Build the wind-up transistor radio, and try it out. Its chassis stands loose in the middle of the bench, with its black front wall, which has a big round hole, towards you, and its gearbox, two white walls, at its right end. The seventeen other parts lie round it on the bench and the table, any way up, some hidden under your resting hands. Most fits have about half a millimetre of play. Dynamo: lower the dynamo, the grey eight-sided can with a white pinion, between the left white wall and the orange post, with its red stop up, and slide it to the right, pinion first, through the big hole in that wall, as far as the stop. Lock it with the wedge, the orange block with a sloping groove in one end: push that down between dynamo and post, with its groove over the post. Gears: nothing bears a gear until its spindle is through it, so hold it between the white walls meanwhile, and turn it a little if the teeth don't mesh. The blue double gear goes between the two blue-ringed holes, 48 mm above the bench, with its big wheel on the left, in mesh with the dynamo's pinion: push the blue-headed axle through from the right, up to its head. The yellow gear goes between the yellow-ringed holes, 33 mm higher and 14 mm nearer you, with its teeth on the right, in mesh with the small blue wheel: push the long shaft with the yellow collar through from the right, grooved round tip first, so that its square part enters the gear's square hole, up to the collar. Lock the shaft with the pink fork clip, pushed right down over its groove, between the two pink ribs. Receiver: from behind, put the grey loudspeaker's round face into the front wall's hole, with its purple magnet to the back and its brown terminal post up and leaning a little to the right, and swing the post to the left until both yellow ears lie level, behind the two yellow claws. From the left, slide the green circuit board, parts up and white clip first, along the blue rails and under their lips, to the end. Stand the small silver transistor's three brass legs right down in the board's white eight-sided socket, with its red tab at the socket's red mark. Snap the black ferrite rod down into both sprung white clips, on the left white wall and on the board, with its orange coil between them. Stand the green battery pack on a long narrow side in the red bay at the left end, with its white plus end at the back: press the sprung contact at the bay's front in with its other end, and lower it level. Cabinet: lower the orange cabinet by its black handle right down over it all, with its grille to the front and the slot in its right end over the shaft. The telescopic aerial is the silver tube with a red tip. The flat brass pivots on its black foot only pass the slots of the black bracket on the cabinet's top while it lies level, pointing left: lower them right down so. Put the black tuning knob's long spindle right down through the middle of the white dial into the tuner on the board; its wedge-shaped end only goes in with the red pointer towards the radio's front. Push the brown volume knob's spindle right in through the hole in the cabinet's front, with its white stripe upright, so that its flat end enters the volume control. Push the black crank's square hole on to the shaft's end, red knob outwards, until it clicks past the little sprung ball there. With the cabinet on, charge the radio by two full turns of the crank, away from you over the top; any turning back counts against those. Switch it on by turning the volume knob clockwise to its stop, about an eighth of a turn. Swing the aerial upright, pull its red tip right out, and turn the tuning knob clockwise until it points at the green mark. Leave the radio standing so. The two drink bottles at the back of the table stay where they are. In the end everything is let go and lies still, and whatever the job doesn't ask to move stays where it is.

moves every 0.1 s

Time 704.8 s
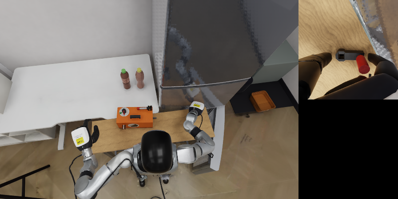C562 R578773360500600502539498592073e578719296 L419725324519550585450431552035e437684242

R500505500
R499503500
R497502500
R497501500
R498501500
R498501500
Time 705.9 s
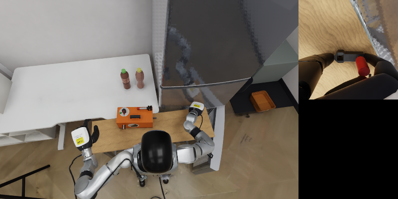C562 R578774360500600501539499592059e578719295 L419725324519550585450431552035e437684242

R499500500500500500460
R499499501500500501460
R499499501500500501460
R499499501500500501460
hold
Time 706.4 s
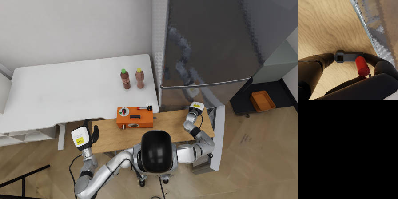C562 R578774360499600501539499592058e578719295 L419725324519550585450431552035e437684242

hold
R501494500
R501489500
R501485500
R501484501
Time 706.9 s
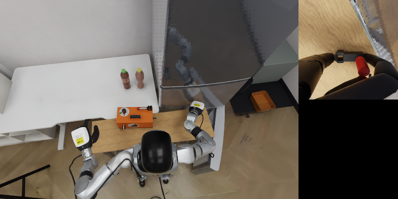C562 R578772360498600501538500592058e579718296 L419725324519550585450431552035e437684242

R502486500501501501490
R502489499502500502490
R502490498502500503490
R501491497502500504490
R499491497502500505490
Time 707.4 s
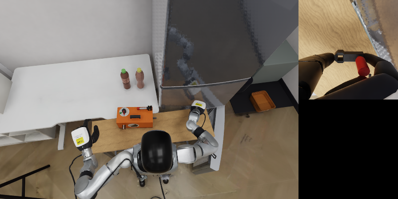C562 R578767359494600502538501592058e582715293 L419725324519550585450431552036e437684242

R499492496502499506490
R497491495503499507490
R496490493503499508490
R491488490504498512490
R488487488504497514490
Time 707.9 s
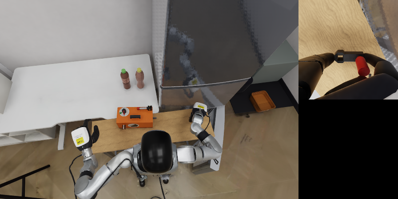C562 R576765354481598502536505593058e584714286 L419725324519550585450431552036e437684242

R481486486506497518490
R477485486507497521490
R472485487508496523490
R470485489509496523490
R468486491509496523490
